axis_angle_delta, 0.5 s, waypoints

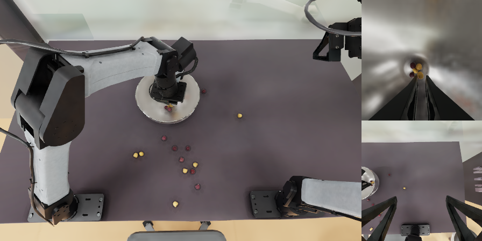R 279 -357 310, 47 0 -88, 0 -100 0, 98. L 326 18 45, 10 -8 -99, -23 -97 5, 18. Camera -33 -2 617, 45 -2 -89, -2 -100 1

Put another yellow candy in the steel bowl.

right position: 0.0 0.0 0.0; rotation: -0.16 -0.98 0.12 0.1
left position: -10.9 0.2 10.0; rotation: -0.12 0.40 -0.91 1.3; gripper: 3.0
